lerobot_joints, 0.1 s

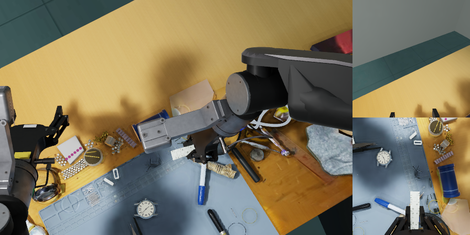R joints 82 34 -110 -93 42 35 38, 386 -31 76, -3 33 -94, 100 8 0, 15. L joints 9 17 2 -126 -23 60 7, 463 220 179, 80 -12 -59, -14 -99 0, 70. Camera 158 39 997, 30 -6 -95, -18 -98 0
{"right_j1.pos": 81.8, "right_j2.pos": 33.9, "right_j3.pos": -109.6, "right_j4.pos": -92.5, "right_j5.pos": 42.2, "right_j6.pos": 35.2, "right_j7.pos": 38.0, "right_grip.pos": 21, "left_j1.pos": 8.7, "left_j2.pos": 16.9, "left_j3.pos": 2.0, "left_j4.pos": -125.5, "left_j5.pos": -22.9, "left_j6.pos": 59.8, "left_j7.pos": 6.7, "left_grip.pos": 100}

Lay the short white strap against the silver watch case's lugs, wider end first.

{"right_j1.pos": 81.6, "right_j2.pos": 31.8, "right_j3.pos": -111.0, "right_j4.pos": -93.8, "right_j5.pos": 40.0, "right_j6.pos": 32.5, "right_j7.pos": 39.3, "right_grip.pos": 0, "left_j1.pos": 8.7, "left_j2.pos": 16.9, "left_j3.pos": 2.0, "left_j4.pos": -125.5, "left_j5.pos": -22.9, "left_j6.pos": 59.8, "left_j7.pos": 6.7, "left_grip.pos": 100}
